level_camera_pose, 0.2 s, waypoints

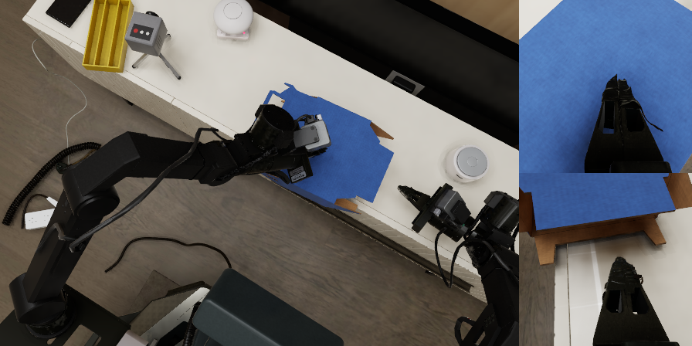R 299 793 110, -73 29 62, 65 -1 76, 0. L 124 736 178, 80 56 20, 24 -1 -97, 0. Camera 869, 0 98 18, 100 0 0
R575698278427529562565499576000 L531684294580556520524499403000

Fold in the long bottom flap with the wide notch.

R574699278427529562565499576000 L533684295579557522527500404000
